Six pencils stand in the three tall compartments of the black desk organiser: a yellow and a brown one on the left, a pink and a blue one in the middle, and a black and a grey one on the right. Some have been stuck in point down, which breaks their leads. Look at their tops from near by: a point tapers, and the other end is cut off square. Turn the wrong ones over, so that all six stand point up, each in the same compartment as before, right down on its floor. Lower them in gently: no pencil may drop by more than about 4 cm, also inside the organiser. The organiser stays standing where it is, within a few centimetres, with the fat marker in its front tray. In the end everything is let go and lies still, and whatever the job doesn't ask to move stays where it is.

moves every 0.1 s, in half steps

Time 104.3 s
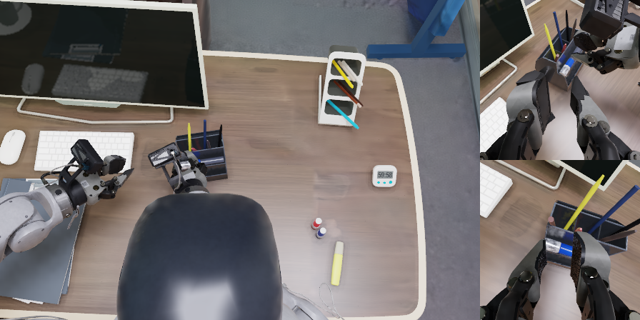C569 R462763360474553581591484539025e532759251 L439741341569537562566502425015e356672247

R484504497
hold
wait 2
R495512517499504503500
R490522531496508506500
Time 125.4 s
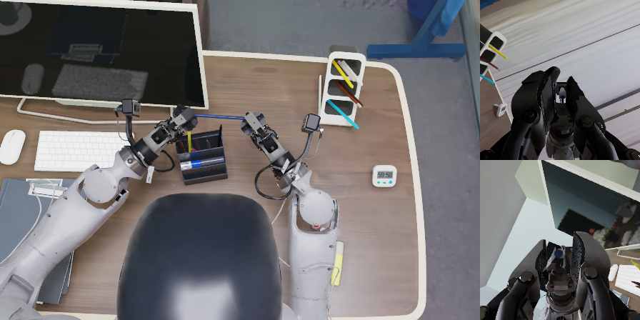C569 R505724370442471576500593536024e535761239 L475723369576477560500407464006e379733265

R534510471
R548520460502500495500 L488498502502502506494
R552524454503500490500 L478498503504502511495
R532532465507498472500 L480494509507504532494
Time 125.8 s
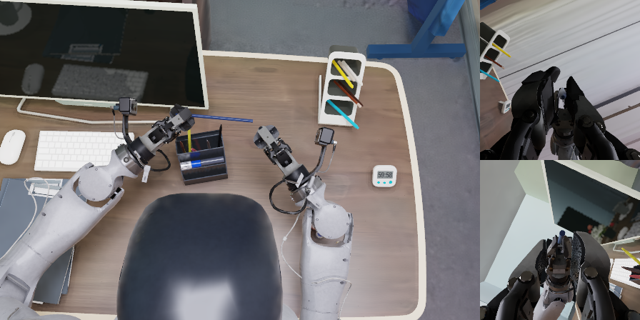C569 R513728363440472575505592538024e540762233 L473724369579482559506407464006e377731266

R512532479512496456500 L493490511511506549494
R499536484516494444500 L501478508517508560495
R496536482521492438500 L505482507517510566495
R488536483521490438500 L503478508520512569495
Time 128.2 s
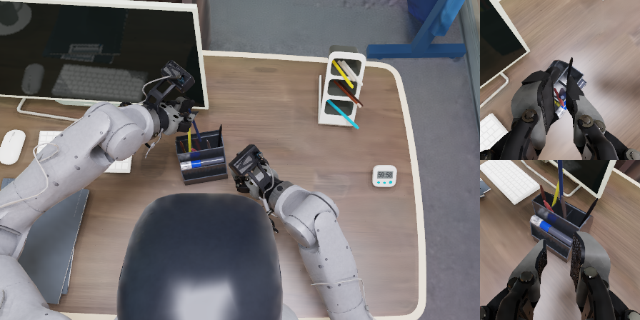C569 R493750352434538565571503570024e565760239 L475739374550569553575496434006e380708290

L502552495
L502560495
L502578495
L504590494
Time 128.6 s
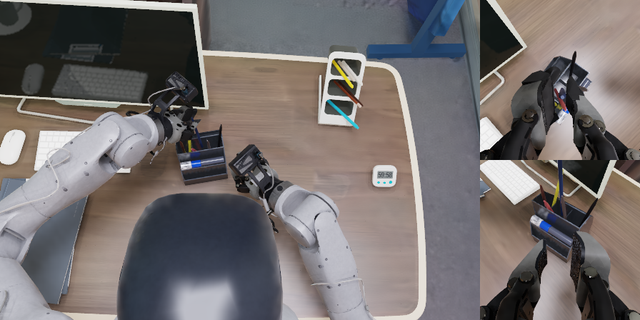C569 R493750352434538565571503570024e565760239 L476751374550569553575497433006e381712289

L504588492
L504578492e513538489
L502560495e513534489
L505548496
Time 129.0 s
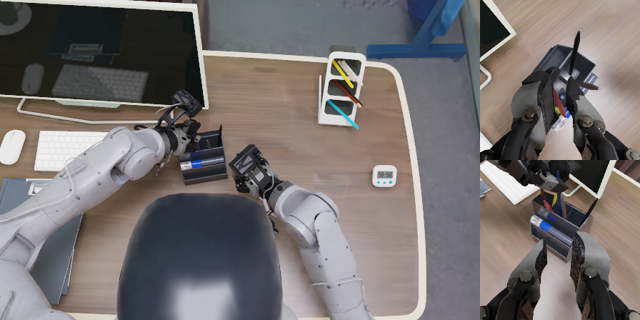C569 R493750352434538565571503570024e565760239 L476766373549570552574497433006e382718286

L503522501
L500508500
hold
hold
L499500498498500501514
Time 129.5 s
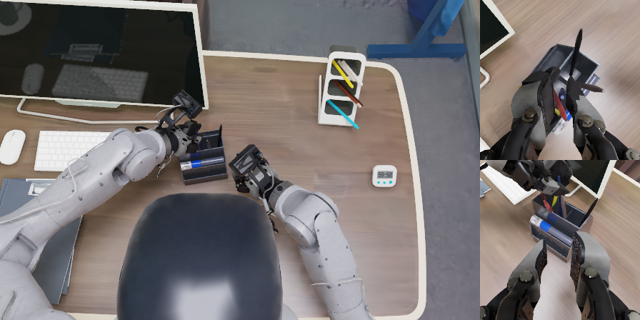C569 R493750352434538565571503570024e565760239 L477767373549570552574497433007e383719286

L499500498498500501511
L500500500500500500508
hold
hold
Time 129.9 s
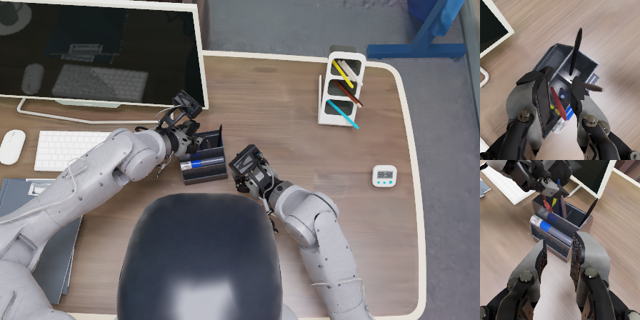C569 R493750352434538565571503570024e565760239 L477768373549570552574496433015e383719286

hold
L500478500
L498458501
L494434500
L489424498506498498500
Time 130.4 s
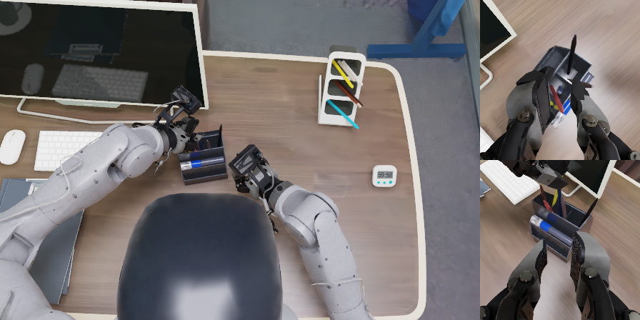C569 R493750352434538565571503570024e565760239 L476759372549570551574496433015e380717285

L476442474514494493500
L464466451519492489500
L446492423521492486500
L440496413526490483500e422488379
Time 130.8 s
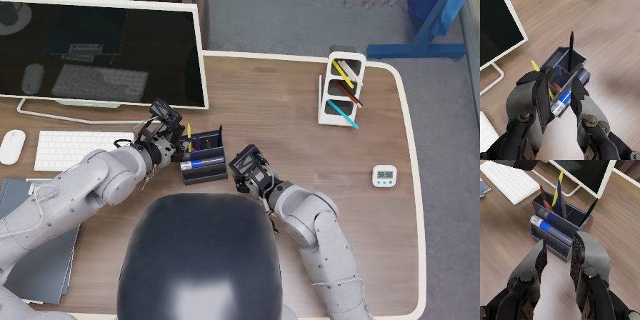C569 R493750352434538565571503570024e565760239 L468751362552556565578499438015e369713273

L437508410526488485500e432476377
L443516410523490486500
L456518428516492490500
L467516448511494494500
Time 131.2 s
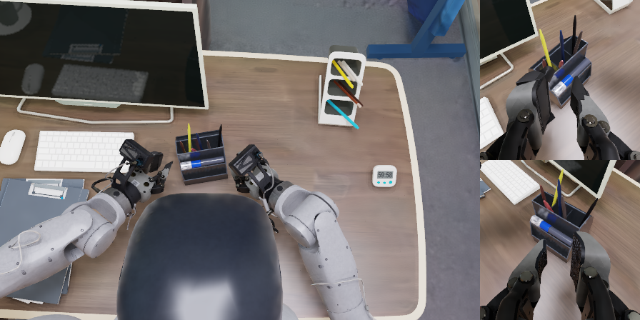C569 R493750352434538565571503570024e565760239 L458751348551538577583501444015e359707254

L486508471505498496500
L495510487
hold
hold
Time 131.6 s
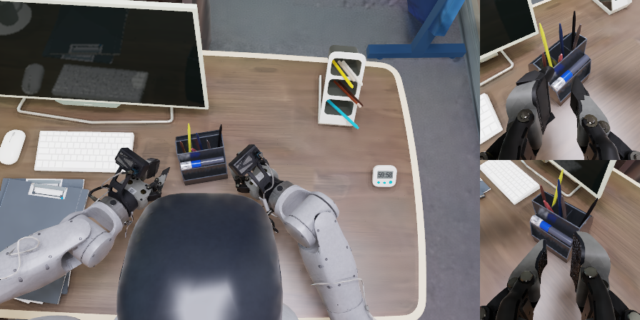C569 R493750352434538565571503570024e565760239 L457752346551537577583501444015e358705252

hold
hold
hold
hold
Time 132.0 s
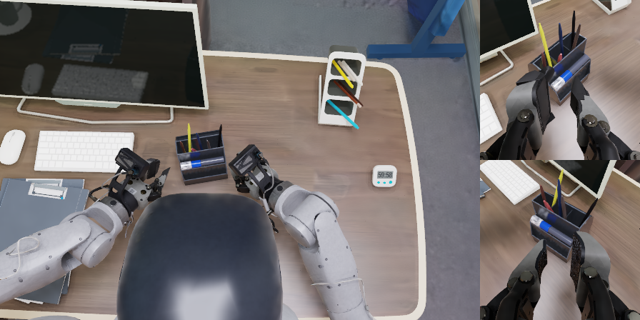C569 R493750352434538565571503570024e565760239 L457752346551537577583501444015e358705252

hold
hold
hold
hold
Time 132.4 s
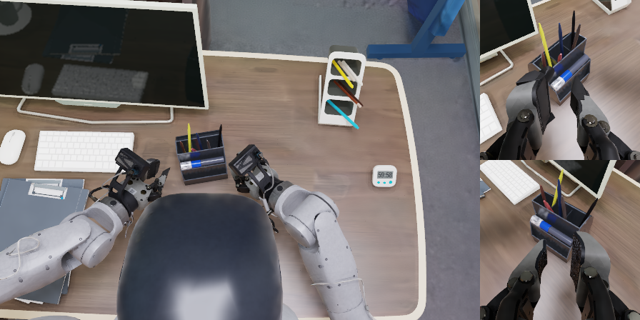C569 R493750352434538565571503570024e565760239 L457752346552537577583501444015e358705252

hold
hold
hold
hold
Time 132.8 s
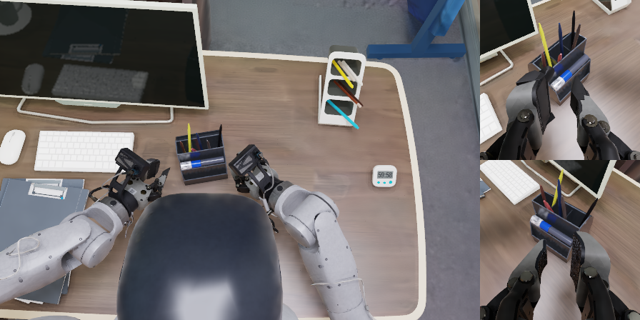C569 R493750352434538565571503570024e565760239 L457752346552537577583501444015e358705252

done
